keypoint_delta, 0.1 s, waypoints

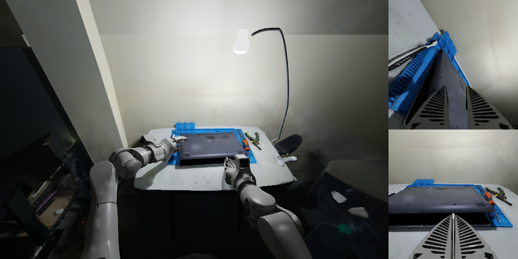R 168 572 529, -6 41 91, 100 0 6, 4. L -57 520 605, 50 41 76, 44 -88 18, 43. Base. Camera 624, 0 58 81, 100 0 0

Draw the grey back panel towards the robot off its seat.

R501499500504501501495501500 L505505490502496501498504499 B500500501
